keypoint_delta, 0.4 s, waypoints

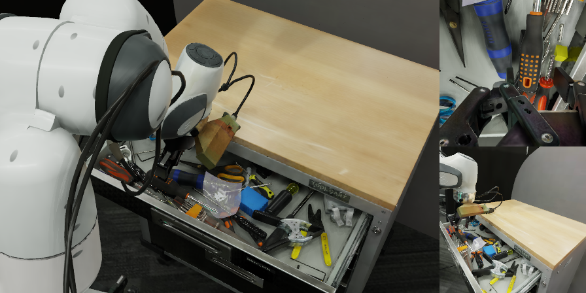R -112 926 763, -25 97 5, -40 -6 -91, 49. Camera 889, 0 74 67, 100 0 0

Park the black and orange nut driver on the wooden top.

R487545507501502492492496497
